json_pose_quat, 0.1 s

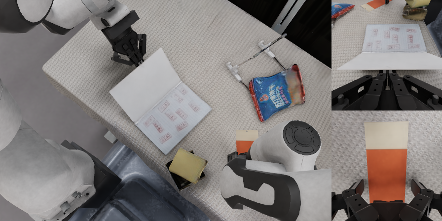R 355 -141 11, 0 1 -100, -59 81 1, 85. L 371 287 90, -8 -70 -71, -99 11 0, 1. Camera 107 -23 828, 26 21 -94, 63 -78 0
{"right": {"position": [0.355, -0.141, 0.011], "rotation": [0.001, 0.308, -0.952, -0.003], "gripper": 0.085}, "left": {"position": [0.371, 0.287, 0.090], "rotation": [0.286, 0.616, -0.689, 0.254], "gripper": 0.001}}

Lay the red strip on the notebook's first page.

{"right": {"gripper": 0.076}, "left": {"rotation": [0.287, 0.616, -0.688, 0.254], "gripper": 0.000}}
